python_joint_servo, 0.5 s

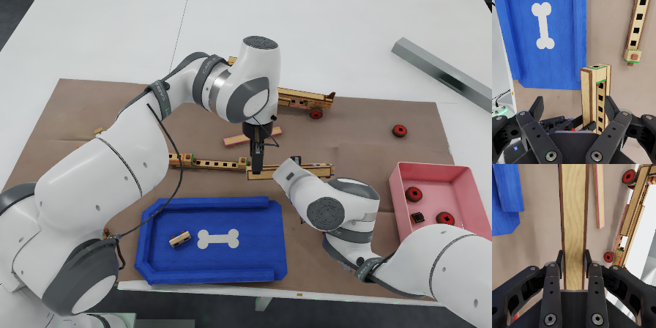R joints 9 -16 19 -149 -60 169 -10, 462 -120 155, 66 11 -74, 74 8 67, 31. L joints -59 16 18 -84 -13 92 -131, 444 -15 244, -19 -3 -98, 98 6 -19, 84. Camera 0 -1 975, 51 1 -86, 6 -100 2
right.servo_j([0.162, -0.271, 0.334, -2.601, -1.045, 2.944, -0.167])
right.gripper.move(0.031)
left.servo_j([-1.035, 0.285, 0.317, -1.462, -0.218, 1.602, -2.283])
left.gripper.move(0.084)

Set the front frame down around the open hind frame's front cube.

right.servo_j([0.014, -0.351, 0.708, -2.554, -1.599, 2.751, 0.584])
right.gripper.move(0.000)
left.servo_j([-1.043, 0.286, 0.325, -1.470, -0.211, 1.610, -2.296])
